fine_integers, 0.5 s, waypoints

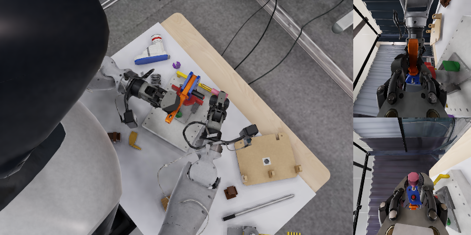R 459 -26 144, 83 56 0, 0 1 -100, 25. L 332 36 143, 34 -94 9, 3 -9 -100, 19. Camera 142 -192 1115, 17 20 -96, 76 -65 0
45887,-2569,14352,-14271,7671,-7563,2523,33193,3635,14282,-3390,19275,-21141,1907

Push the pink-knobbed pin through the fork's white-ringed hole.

45900,-1930,14518,-14134,7672,-7250,0,33164,3659,14272,-3284,19295,-21186,1232
